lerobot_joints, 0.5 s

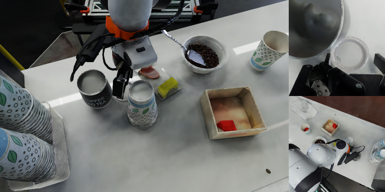R joints 18 13 -24 -152 -19 173 -61, 451 -50 24, 15 -15 -98, -95 24 -18, 83. Camera 745 21 532, -46 -1 -89, 0 100 -2
{"j1.pos": 18.0, "j2.pos": 13.2, "j3.pos": -23.5, "j4.pos": -152.2, "j5.pos": -18.8, "j6.pos": 173.1, "j7.pos": -60.6, "grip.pos": 100}

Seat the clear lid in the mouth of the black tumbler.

{"j1.pos": 10.5, "j2.pos": 16.9, "j3.pos": -14.9, "j4.pos": -145.0, "j5.pos": -10.7, "j6.pos": 164.1, "j7.pos": -68.6, "grip.pos": 100}
